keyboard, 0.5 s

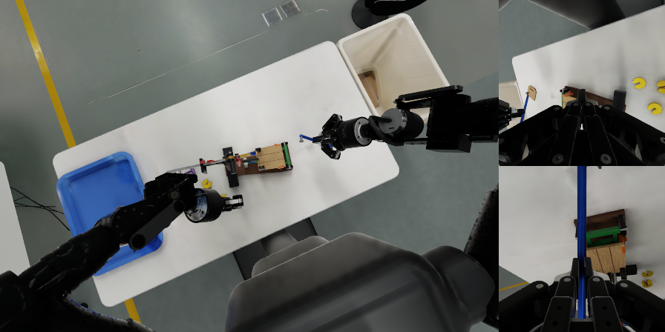R 211 753 172, -45 89 7, -9 3 -100, 8. L -31 688 -23, 51 86 -2, -84 50 -19, 0. Camera 926, 0 99 12, 100 0 0

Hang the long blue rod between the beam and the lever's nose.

R> a54 r8 w10 q1 j13 x8
